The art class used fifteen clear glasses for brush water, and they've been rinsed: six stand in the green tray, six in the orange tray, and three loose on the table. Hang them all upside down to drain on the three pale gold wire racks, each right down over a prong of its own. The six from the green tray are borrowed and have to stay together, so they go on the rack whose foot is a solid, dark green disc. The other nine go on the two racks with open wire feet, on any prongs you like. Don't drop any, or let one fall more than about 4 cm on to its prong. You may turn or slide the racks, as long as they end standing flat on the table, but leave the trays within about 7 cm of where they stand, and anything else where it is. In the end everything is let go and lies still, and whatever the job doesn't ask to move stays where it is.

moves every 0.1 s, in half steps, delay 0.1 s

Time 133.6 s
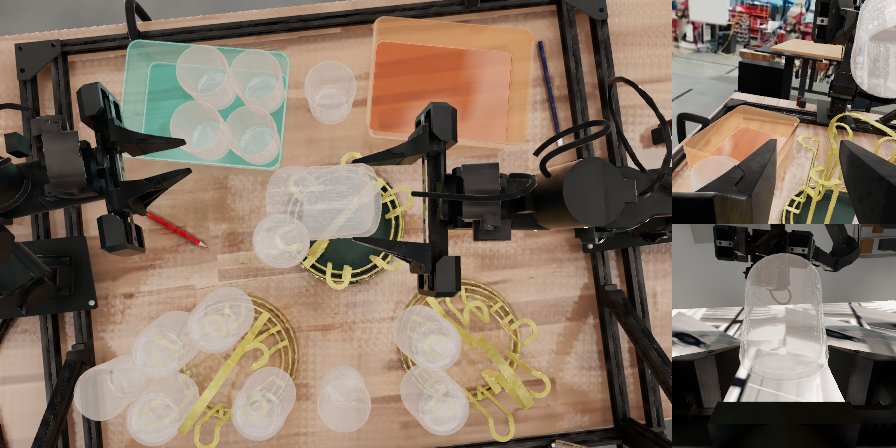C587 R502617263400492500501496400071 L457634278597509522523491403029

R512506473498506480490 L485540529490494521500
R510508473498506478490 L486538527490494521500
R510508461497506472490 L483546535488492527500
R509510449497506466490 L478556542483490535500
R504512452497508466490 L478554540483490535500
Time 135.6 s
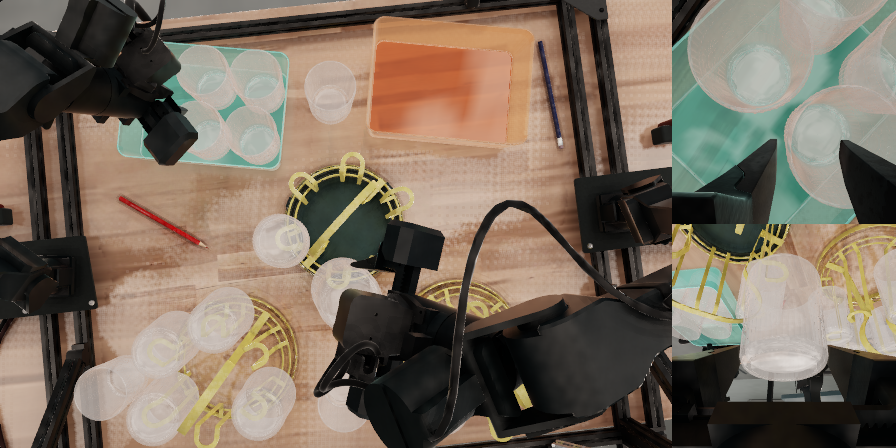C587 R501635238444581516477503403071 L442671303530594517563494422029

R500508504 L496512502490494519500
R498508504500500498490 L496512502490492521500
R498504502 L496508502493494513500
R500500504 L496506500493496511500
R500504504 L496510500493496513500
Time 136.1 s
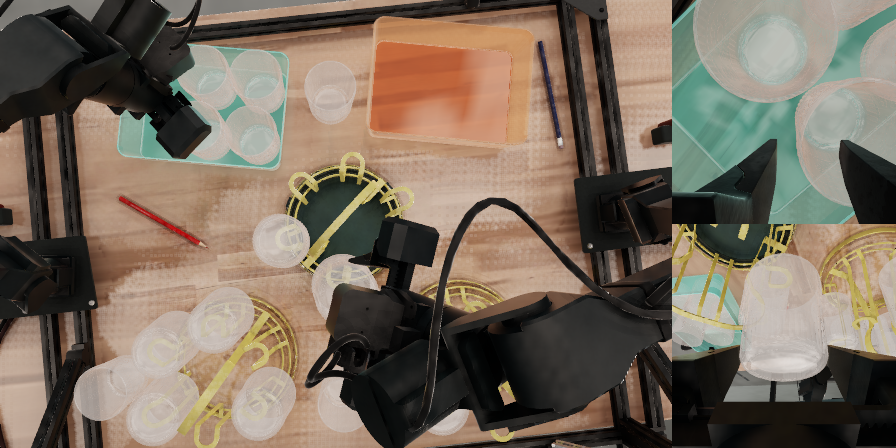C587 R500637239446583516476504403071 L441673304515598511567498426029

R500504504 L496508500495498510500
L498504500
hold
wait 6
R498508502 L500508498
R498516500 L502514498
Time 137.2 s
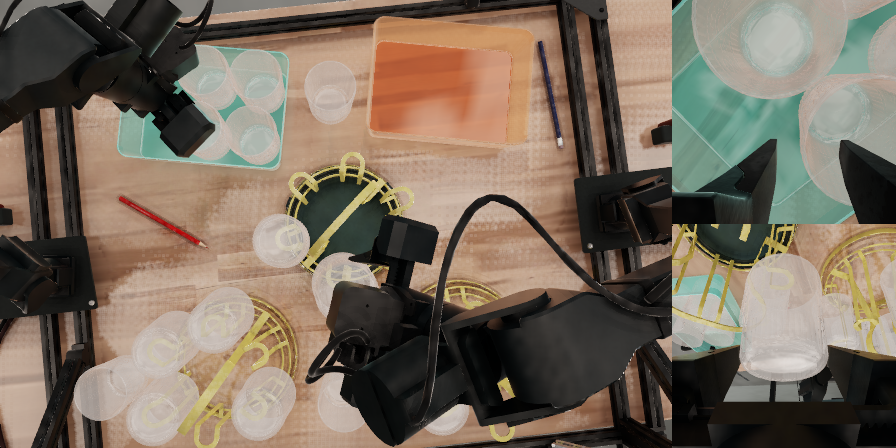C587 R500638240446583516476503403071 L440674304510599509568500427029

R498520502 L500518498
R498518502 L500520500
R498518502498500498490 L500518500
R498520502 L500518502
R498520504 L502516500
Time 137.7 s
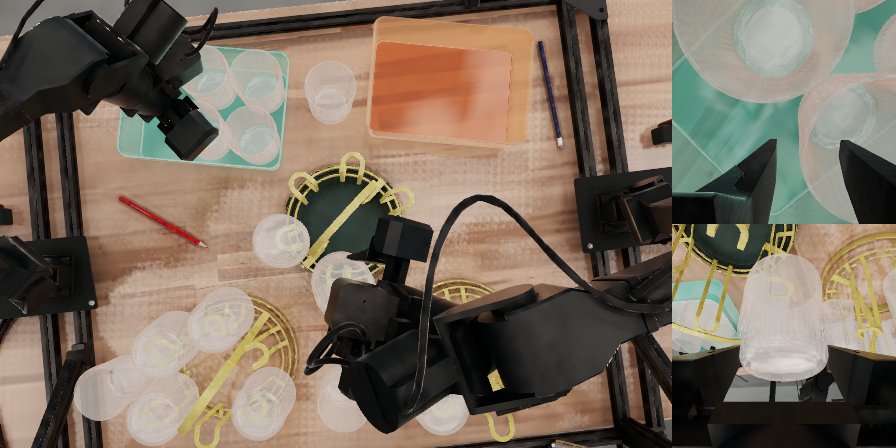C587 R500642240447583516476503403071 L441679303510599509568500426029

R498520504 L500518500
R498518502 L500518500
R498518502 L500518500
R498520502 L500510500500500502470
R498518502498500500490 L500504500500500502470
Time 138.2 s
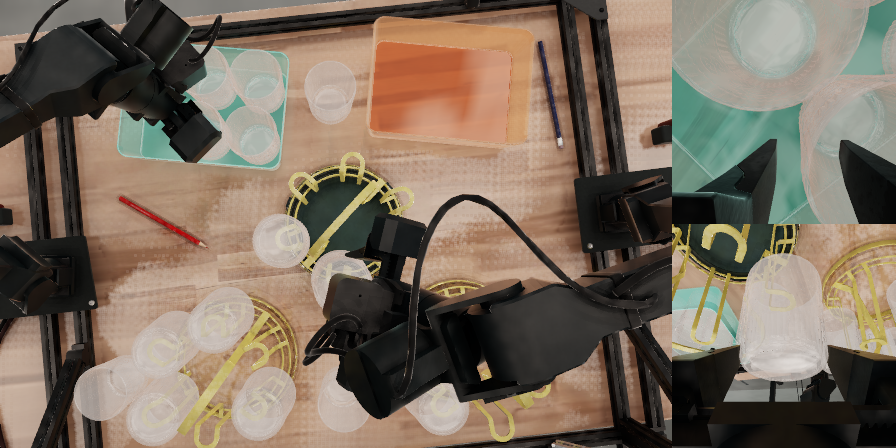C587 R499647241447583515476503403071 L441683303510599509568500426023

R498518502 L500500502500500500483
R496518502
R498520502
R498520502
R498520502498500500490
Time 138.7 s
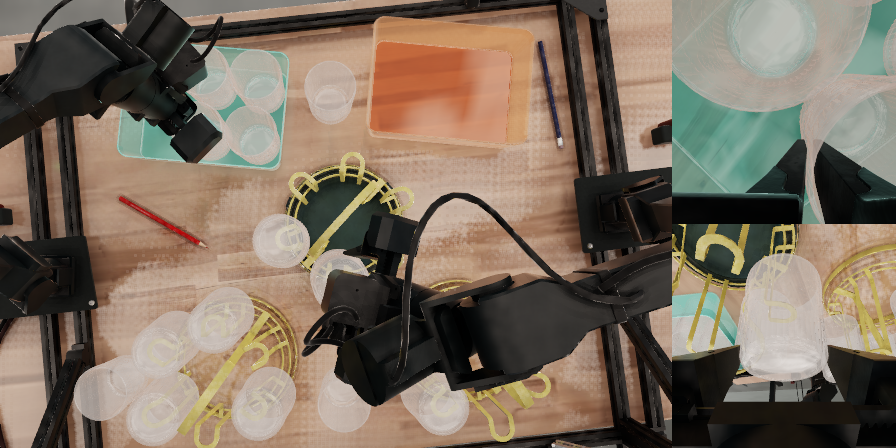C587 R499652241447583515476502403071 L441683303509599508568500426003

R498520502
R498520500
R498518500498500498490
R498518502
R498520502
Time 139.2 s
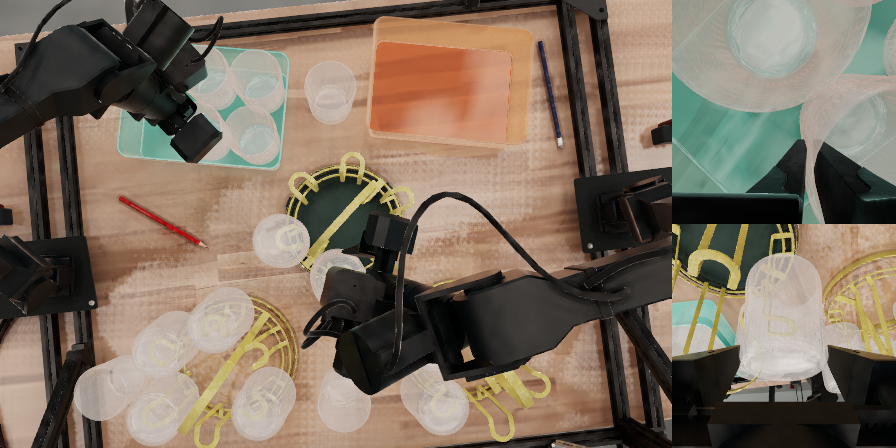C587 R499656241447584513476500403071 L441683303509599508568500426003

R496520500498500500490
R496520500
R498520500
R500518502
R498516500498500500490
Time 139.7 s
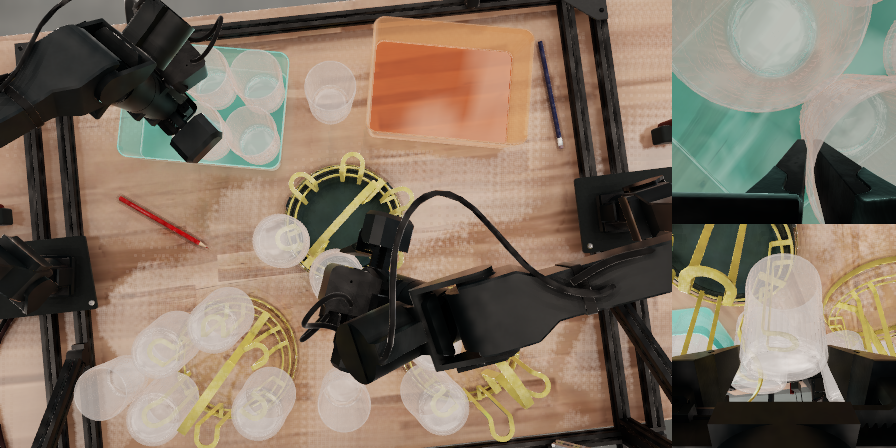C587 R498660241447584512476499403071 L441683303509599508568500426003

R498512500
R498510500
R498510500
R498510500
R500508502
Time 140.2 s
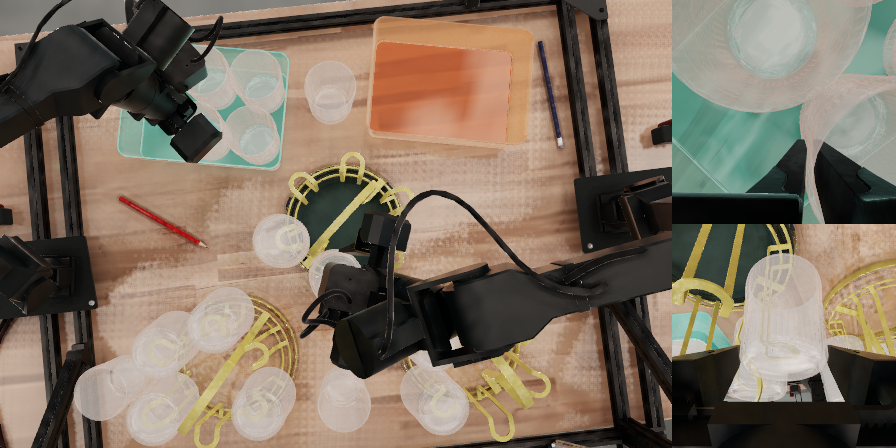C587 R498663241447584511476498403071 L441683303509599508568500426003

R500504502
hold
hold
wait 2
R500502500498500498514 L500488498
R500502498498498498509 L500476500
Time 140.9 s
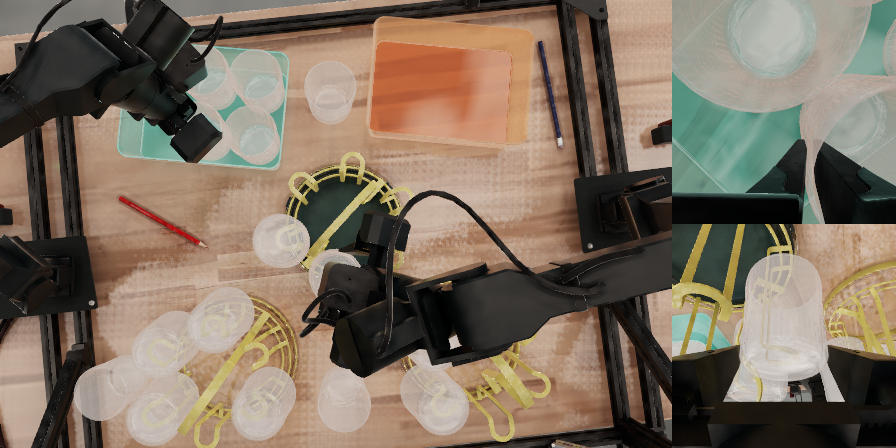C587 R498663241447584511476498403071 L441683303509599508568500426003

R500498498500498500507 L500452500
R502496500 L500430500
R502494500 L502450500
R506478499 L502450500
R512462497500500504500 L502434498500500496497
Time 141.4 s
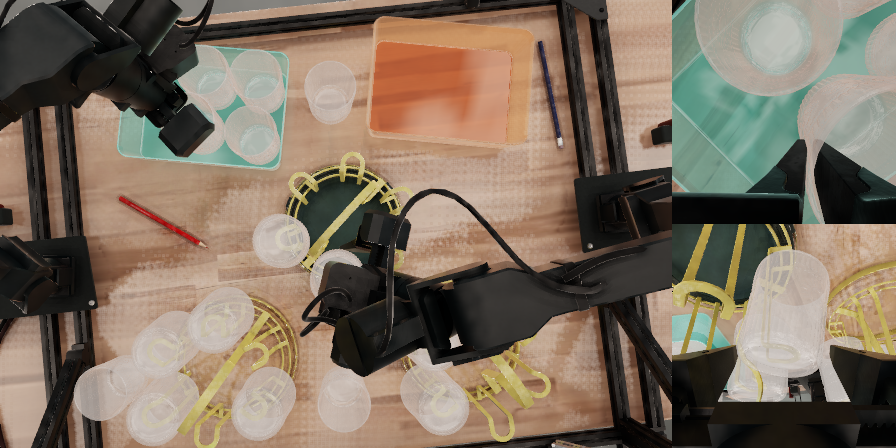C587 R498662242447584511477498403079 L441672303509599509568500426003

R516448497499496512500 L511424493507502487497
R516446499498494518500 L517432485510504481497
R516450505500492524500 L530446477514506475497
R513456509499490528500 L537450471517508469497
R511458513499490530500 L541456468519508466497
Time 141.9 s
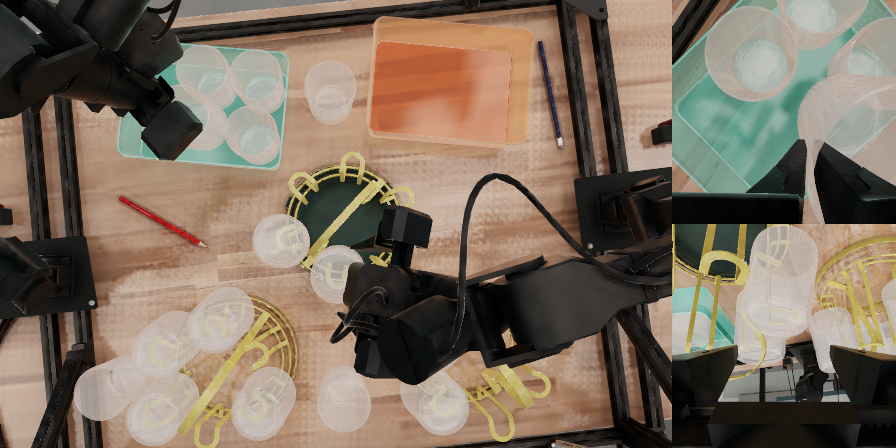C587 R502650242435576508481494402079 L445656300523596516565497424003

R511460517499490530500 L541456466517508465497
R512462521501488530500 L541458464519508466497
R510462525501488530500 L540458461519508468497
R507464529499490530500 L537460463519508468497
R507466529499490530500 L537460463517508465497
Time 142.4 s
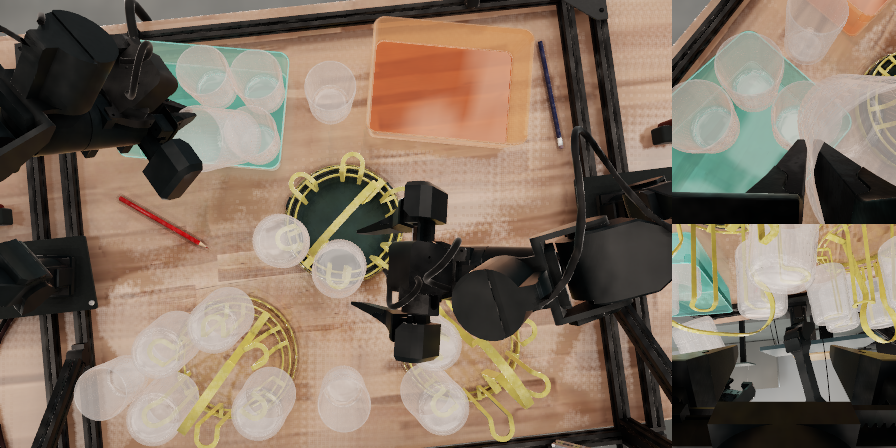C587 R504641247417556501493491401079 L455646291550582528558492419003

R505470533501490530500 L535462463517506465497
R503470534501488530500 L533464463517506465497
R501472534501488530500 L531466465519508468497
R499474532499488530500 L529466466519508468497
R497478530499490530500 L527468468519508466497
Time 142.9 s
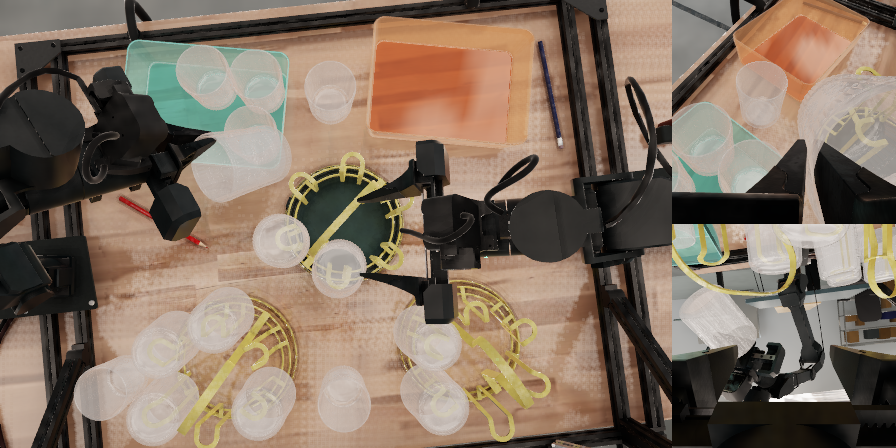C587 R504633255406533493504489401079 L464638282573559535550490414003

R497478530501490530500 L523468470517506465497
R496478528501488530500 L521472472517506467497
R494478526501488530500 L521472472517508465497
R492484523499488530500 L518474476519508466497
R490486521501490530500 L516476477519508466497
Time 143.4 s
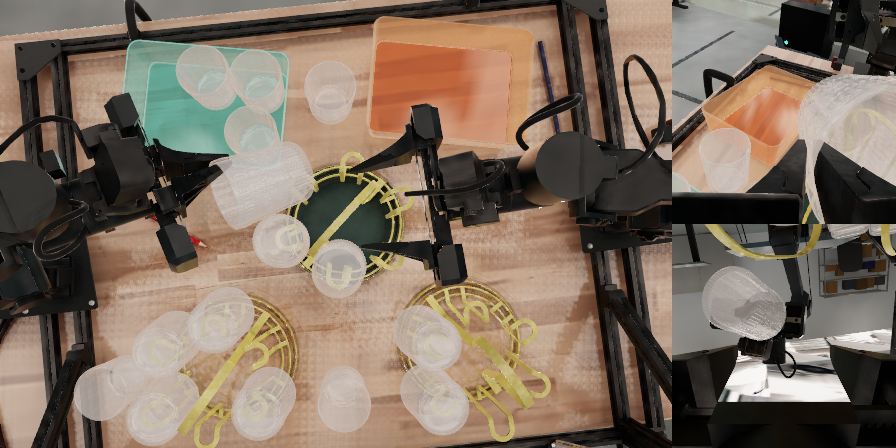C587 R502628263402507484515491402079 L470631275588530537541491409003

R490486519501490530500 L514476479519506466497
R491486515499488528500 L512478481519506466497
R491484511500490526500 L509480485517506469497
R490486505500492522500 L505486488514506475497
R490490503500494518500 L503488492512506481497
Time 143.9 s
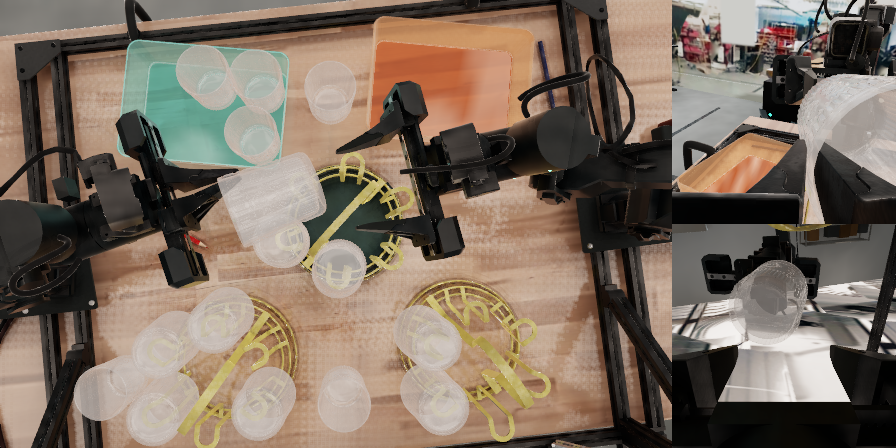C587 R500623267405483476525496403079 L473626271594499534534495406003

R494494503501496510500 L503494494507504489497
R494494501501496508500 L503494494507504487497
R494492499501496510500 L503492494507504485497
R494490497501496510500 L503490492510504483497
R494492497499496508500 L503492494507502487497
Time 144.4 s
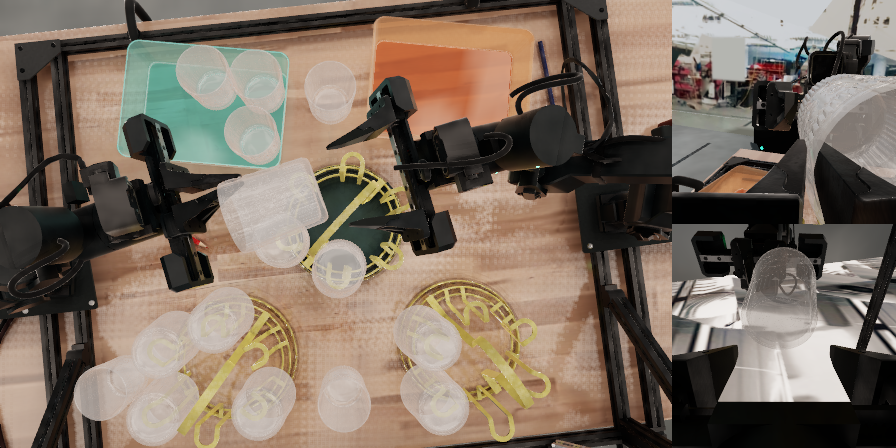C587 R498622267408473473528499404079 L474625269594484530530498405003

R494496499 L502494496507502489497
R496496500 L502494496507502489497
L500496498505502492497
hold
hold
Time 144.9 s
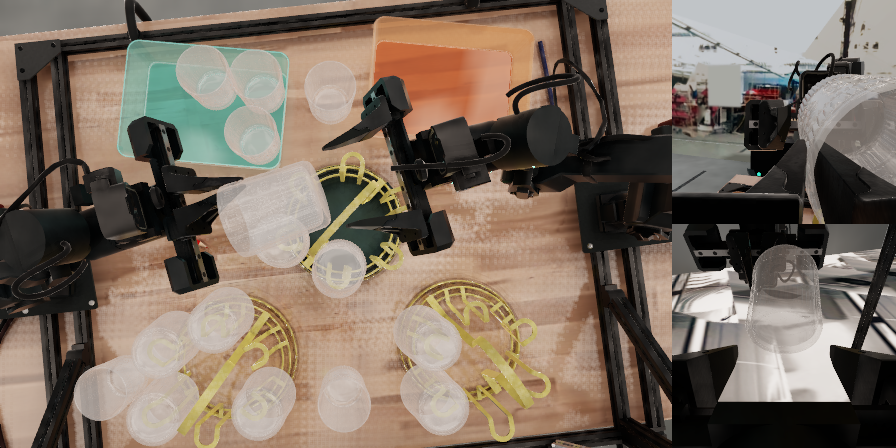C587 R497621267409470472530499405079 L475624269593475528529501404003

hold
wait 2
R492500497
R486502497500498500500
R484502497
R484502497502498498500
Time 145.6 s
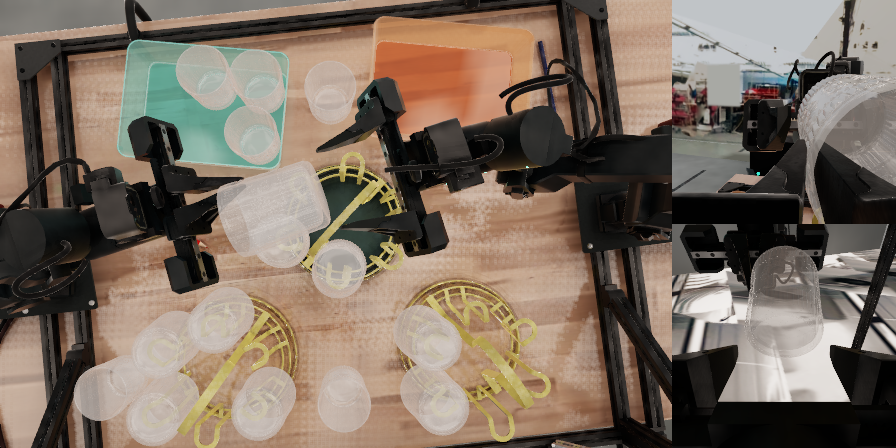C587 R495621267409471471531499405079 L475624269593475527529501404003

R484502495
R482502494
R484502497
R486502497
R490502495
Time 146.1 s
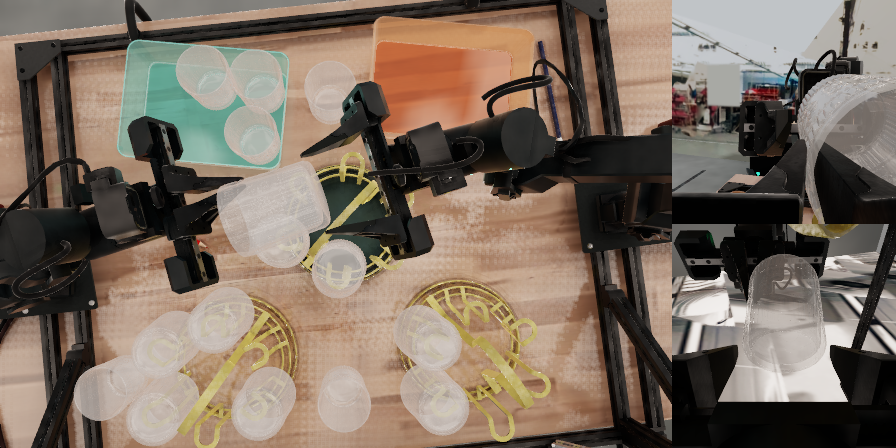C587 R492621265409472470532499405079 L475624269593475527529501404003

R490502497
R490502499
R490502497
R494500499
R496500500500500500478
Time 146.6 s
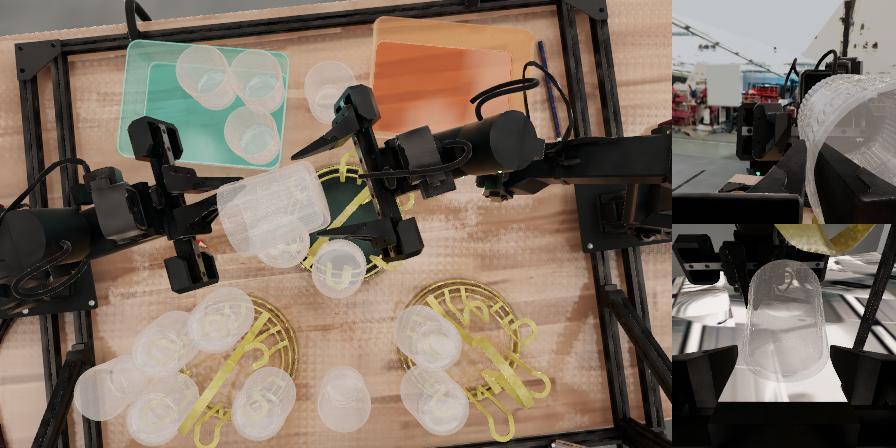C587 R489622264409472470532499405079 L475624269593475527529501404003

R498500500500500502478
R498500500500500500486
R498502500500500500488
R500500500500500500488
R500500498500500500488
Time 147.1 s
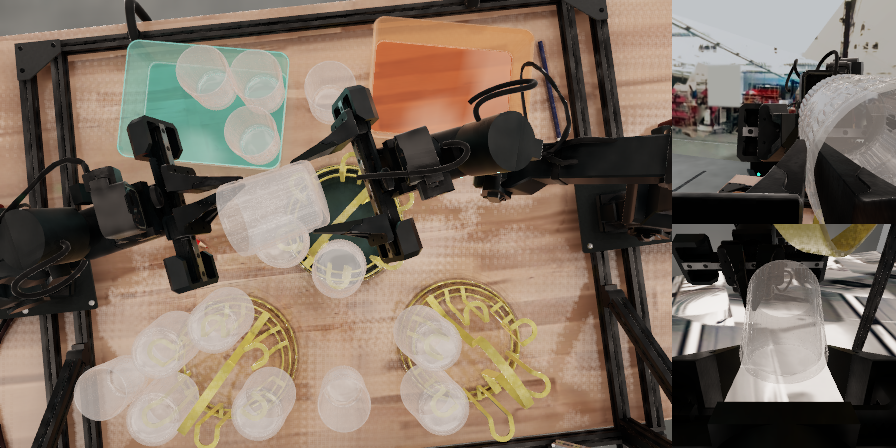C587 R489622264409471470532500405070 L475624269593475528529501404003

hold
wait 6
L500500500500500500527
L500500500500500500527
R504500502 L488504497500500500520
R508496503 L481506492
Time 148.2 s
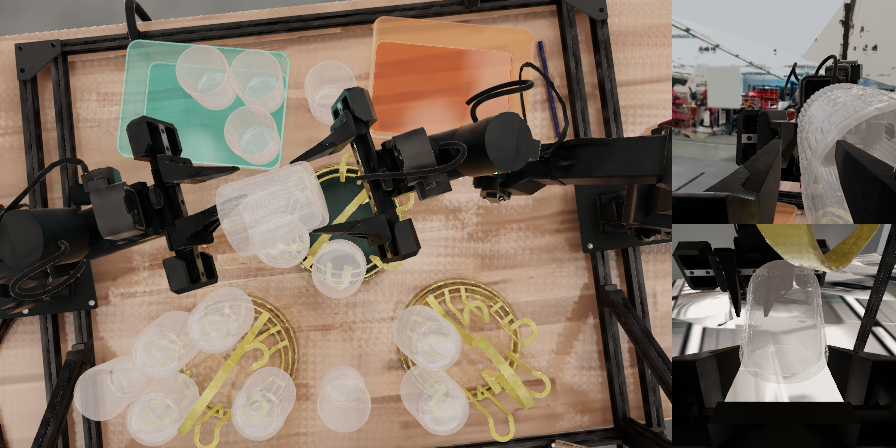C587 R489623264409472470532499405070 L474623268593474527529501404027

R516496503500500498490 L467514491
R522496504 L457518492500500504500
R530492503503500488490 L453536506497500514500
R536492499506502480490 L458548520494500524500
R543488492506502476490 L471558534493502530500
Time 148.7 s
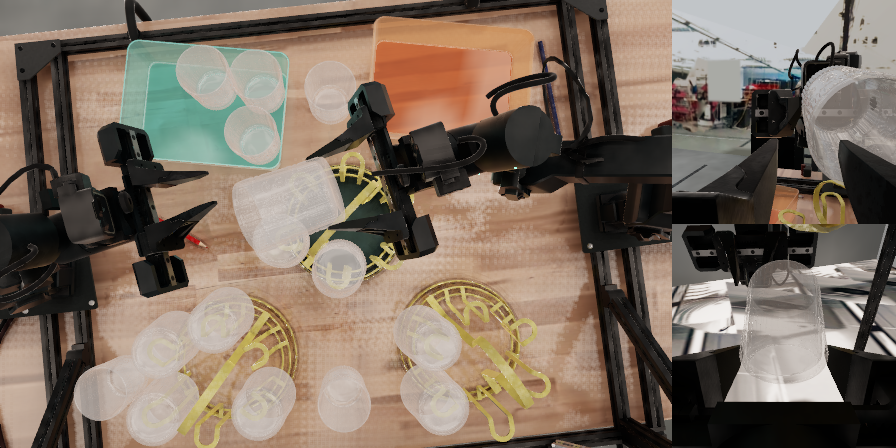C587 R494622265407478470531498405070 L465628268594479528529501404029

R543492488506502474490 L480562540493502534500
R531494489504502480490 L487546531496502526500
R531494487504502480490 L489544533494502526500
R538492481506502474490 L488550543493500532500
R529494487506500480490 L491540531494500524500
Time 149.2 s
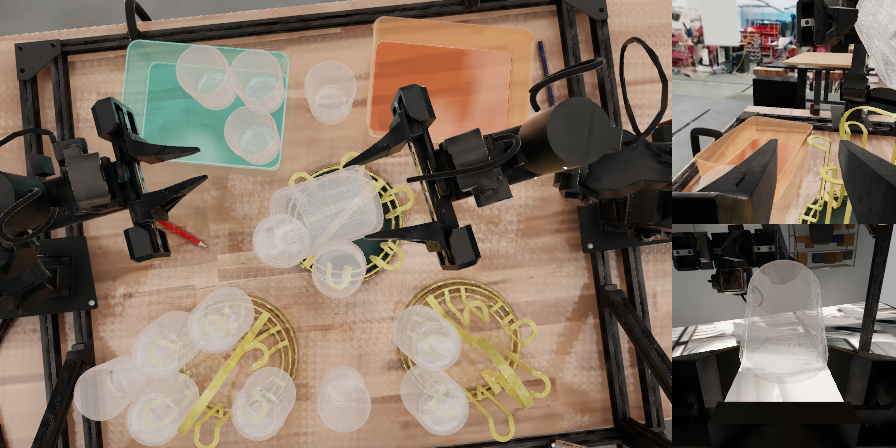C587 R503620262404499471529496404070 L460640277596504527527501404029

R530498483506502480490 L491538531494502526500
R536498477506502476490 L488546541493502534500
R539498469507502470490 L488550549492502539500
R535506473507504468490 L490552547490502539500
R529512470507502468490 L490548547490500539500
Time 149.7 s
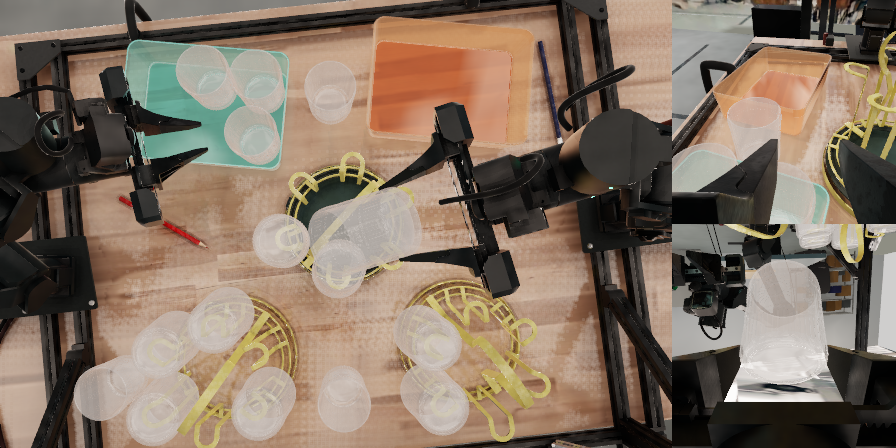C587 R512621257406522473527495404070 L457651287591532525525502403029

R525516472507502468490 L488544545491500537500
R520520476507502468490 L488538541491502537500
R518522478507502468490 L490538541490502539500
R512524483507504468490 L493534537490502539500
R507526485507504468490 L491534535490500539500
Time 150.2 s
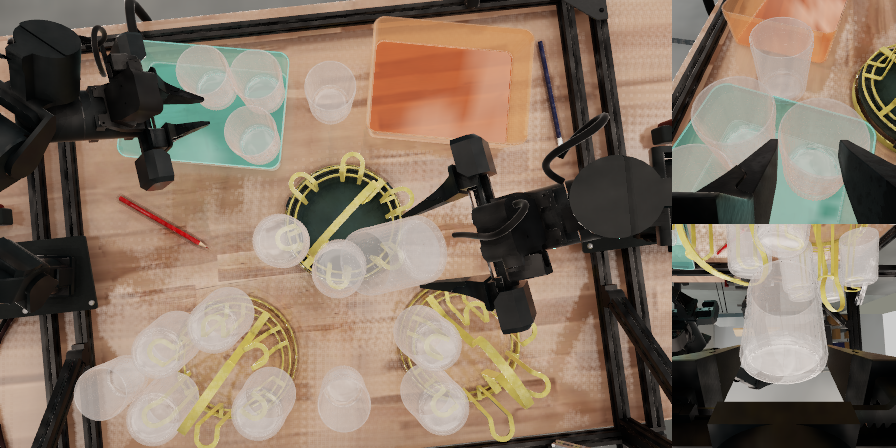C587 R518627250416550477524495403070 L455661298576562519523502403029

R503526488507502468490 L491530531490500539500
R501526494507502468490 L491528529490502539500
R498524498507502468490 L492526525490502539500
R498520498507504470490 L492522521491500537500
R498510500504502482490 L495516512494500524500
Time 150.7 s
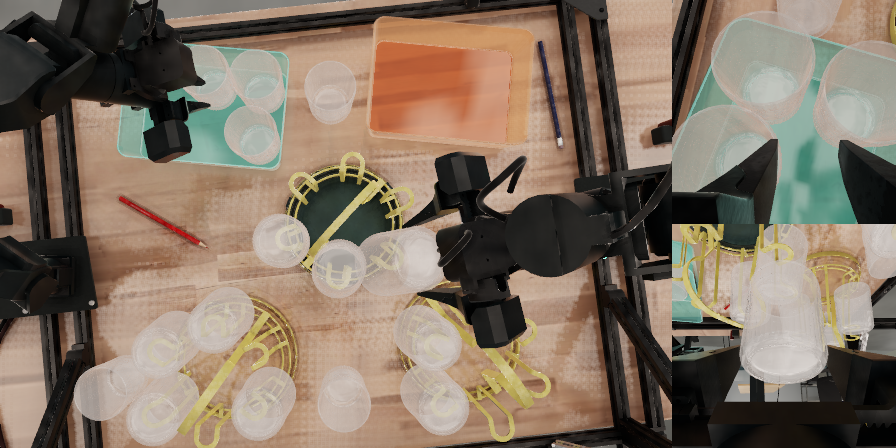C587 R519633248433572482521495402070 L453668305551585512521502402029

R498510500504502482490 L495514508494500524500
R498512502504502478490 L495514510494502526500
R500510500504502480490 L495512510494502526500
R500508502504502482490 L495512508494500524500
R498506502504502482490 L495510506494500524500
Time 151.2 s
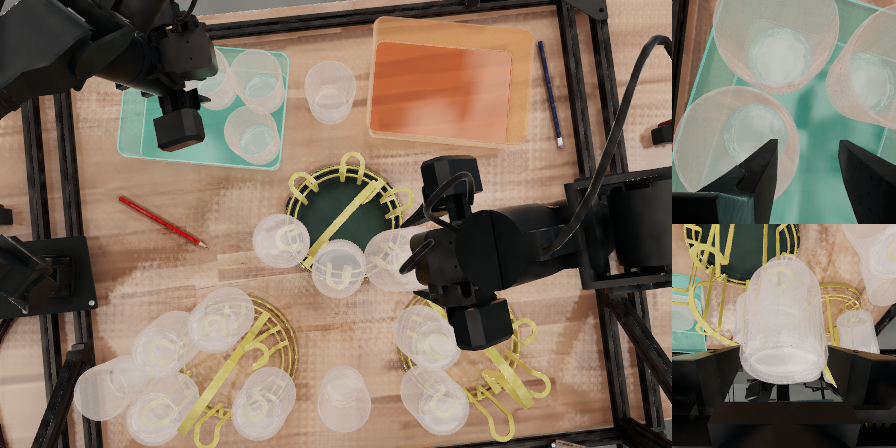C587 R519637249447583487518496402070 L452671308532595507520501402029

R498506502504502482490 L496512504494502524500
R498504502503500490490 L496508502497502516500
R498504502501500492490 L496508502497500514500
R498504502501500490490 L498508500495500516500
R500502500501500492490 L498506500497500512500
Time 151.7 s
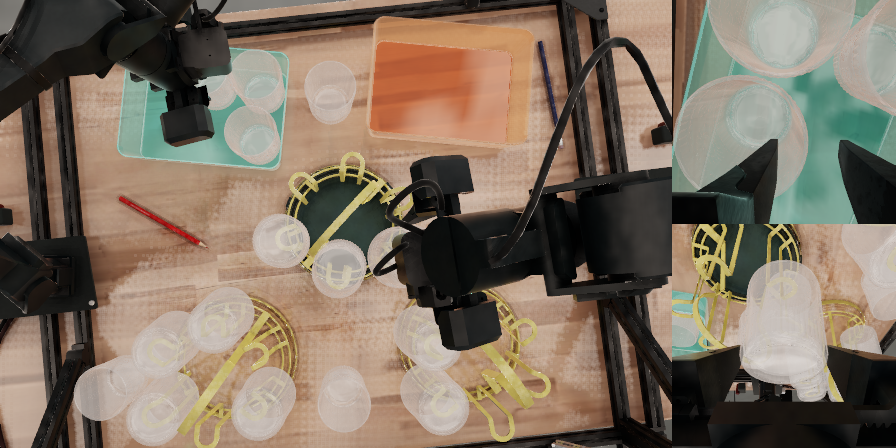C587 R518638249457589489516496401070 L451673309517599503519500402029

L498506498
L498504500
L496502500
hold
hold
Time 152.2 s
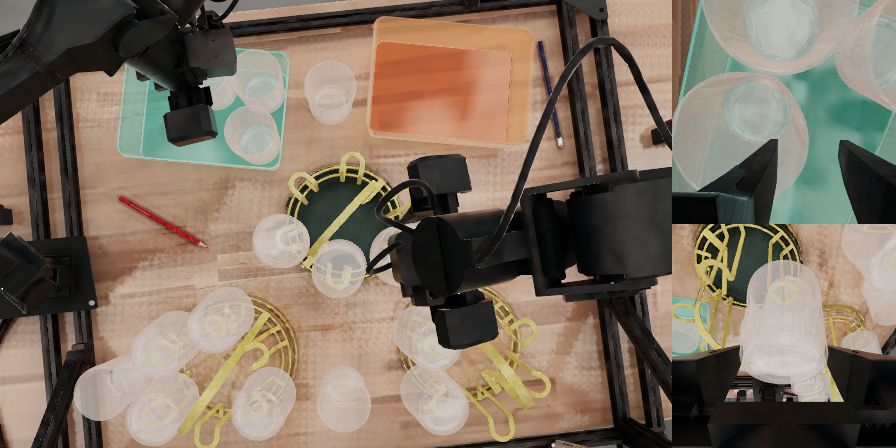C587 R518639249459591490516496401070 L451674309513599502519500402029

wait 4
R498510500502500500490 L500510500
R498518498 L502520500
R500534498504500498490 L502526500
R500546498506502499490 L500528500
R498550496506502497490 L500528500
R498548498506500497490 L500524500
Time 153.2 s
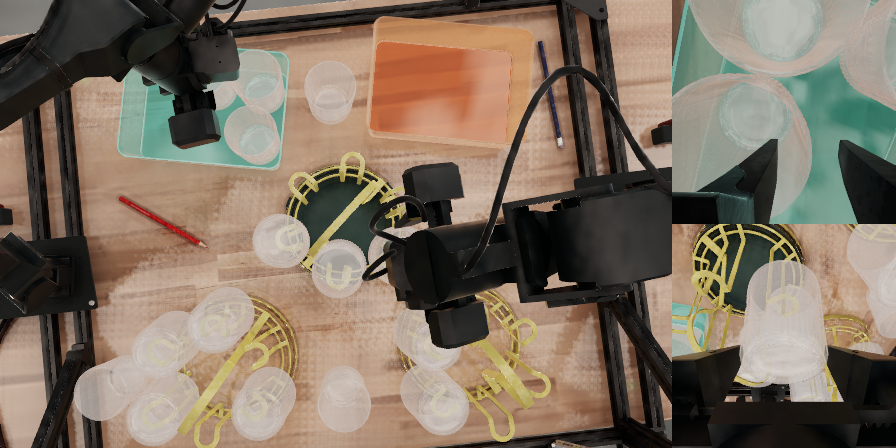C587 R518646249460591493516499401070 L451679309513599502519500402029

R498544498 L498518500
R498542498504500498490 L498514500
R498536498 L500512500500500502471
R498532500 L500508500500500502471
R498520500 L500504500500500500483
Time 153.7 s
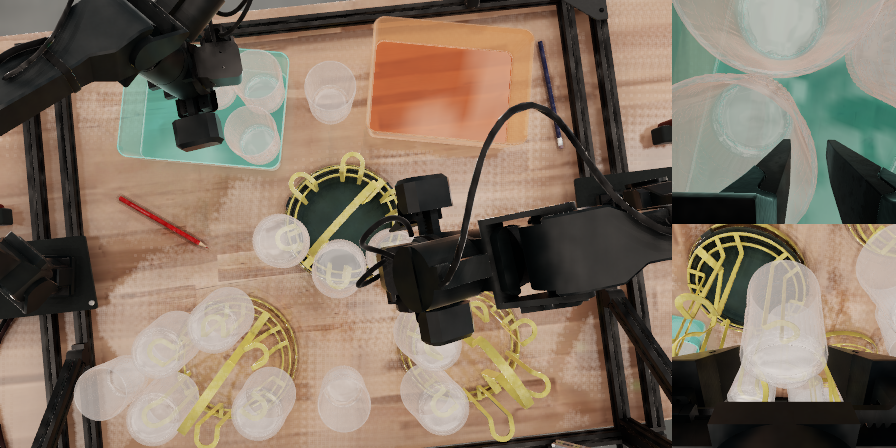C587 R518656248461592496517502401070 L451683309512599502519500402010

R500518500500500498490
R500518498
R498516500
R498514500
R500512498500500498490
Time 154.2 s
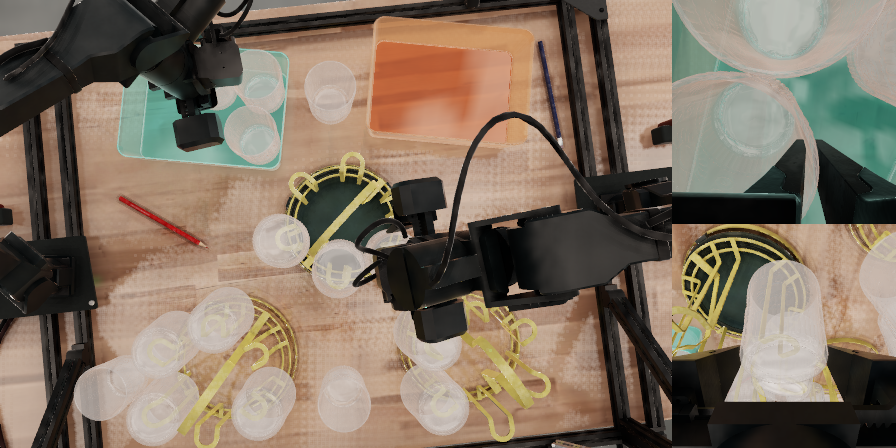C587 R518660248462592496517502401070 L451683309512599503519500402004

R502512498
R502508500
R500508500
R498510500
R500508500
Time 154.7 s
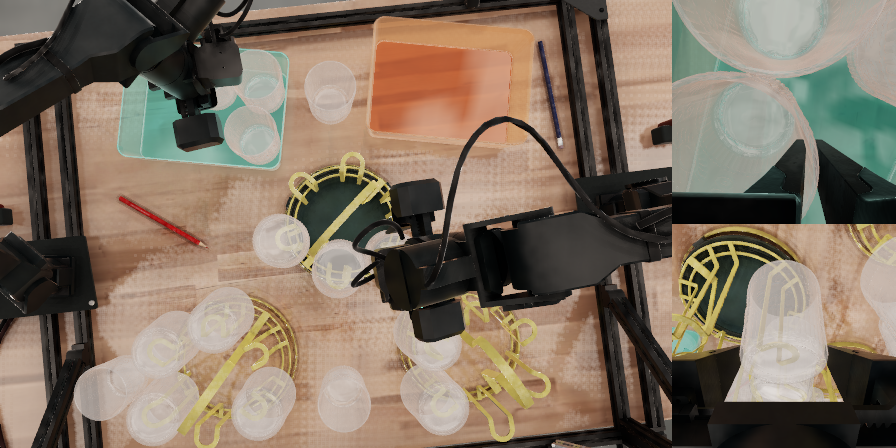C587 R518662248462593496517502401070 L451683309513599503519500402004

R500506500
R502506500
R500504500
hold
hold
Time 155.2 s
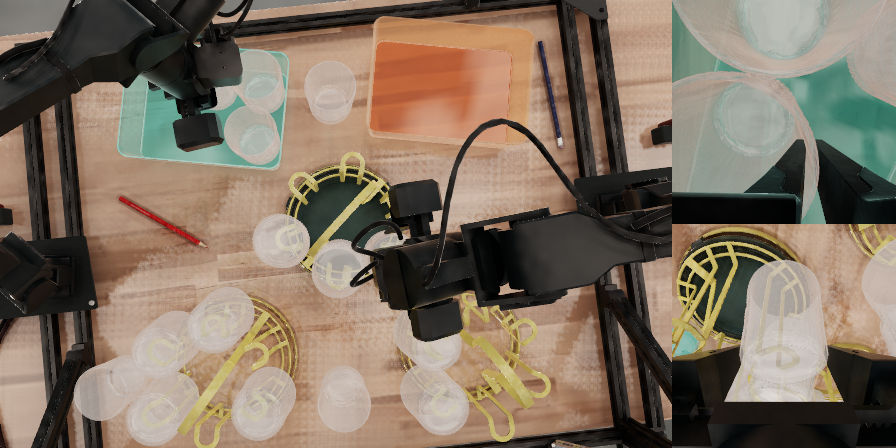C587 R517663247462593496517502401070 L451683309513599503519500402004

hold
R502502500500500500514 L500488500
R502502500500500500510 L500476500
R502498500500502498508 L500450500
R502494500 L500430502
R502494500 L500450502
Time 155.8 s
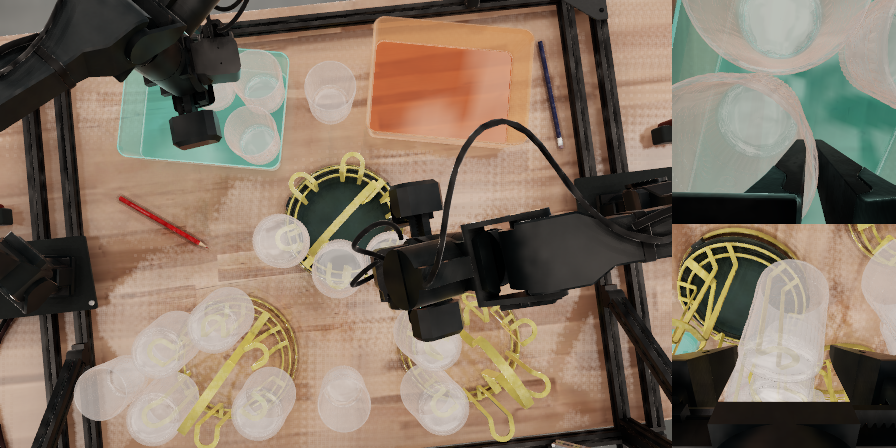C587 R518663247463593496516502401078 L451677308512599501519499402004

R504480502500500502500 L500448502
R506460503499500506500 L502432498500500496497
R505446507499500516500 L507420495503502486497
R503440510500502524500 L507430489502502478497
R498444520499504532500 L514444483503504468497
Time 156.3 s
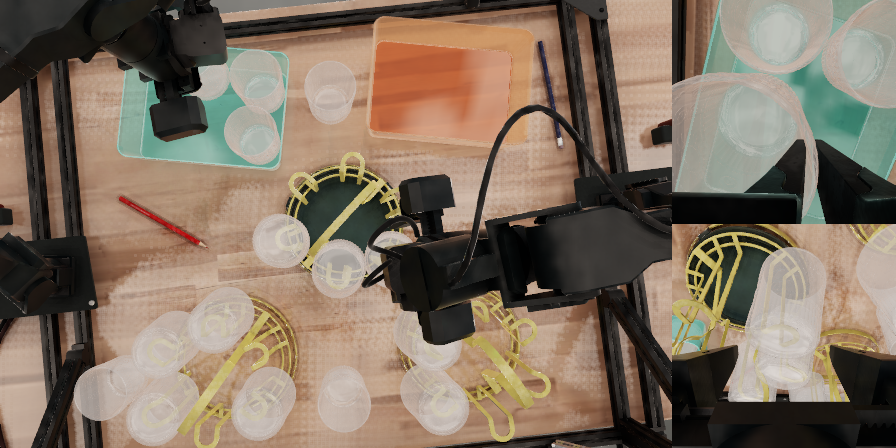C587 R518655248456590495515503401078 L451662308518598502519498402004

R494448526499504536500 L516448475503504462497
R489452529498504540500 L519452472504504458497
R487450529498502540500 L519452472504504458497
R487452531498502540500 L519454472504504460497
R487454531499502538500 L519454472504506460497
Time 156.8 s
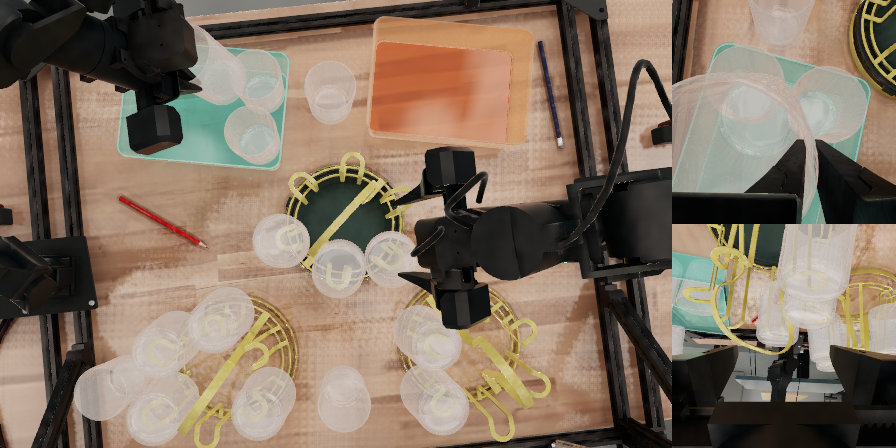C587 R515641255429571496511506401078 L456650301549587503515495401004

R485454531499504538500 L521452470504506460497
R485454531498504540500 L521450472506504458497
R485454531498502540500 L521452472504504460497
R485456533498502540500 L519452470504504460497
R485456533499504538500 L519450472504504460496
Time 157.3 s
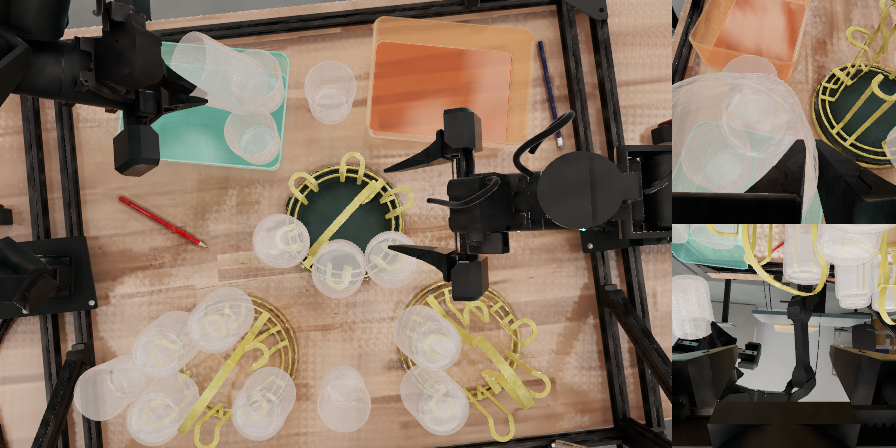C587 R511629263409542498506507400078 L461639294576565503509493401004

R485456533499504538500 L519452472504506458497
R483454533498502540500 L519450472504506458497
R483454533498502540500 L519450472504504460497
R483456533498504540500 L518448474504504460497
R483460531499504538500 L516448473504504460497
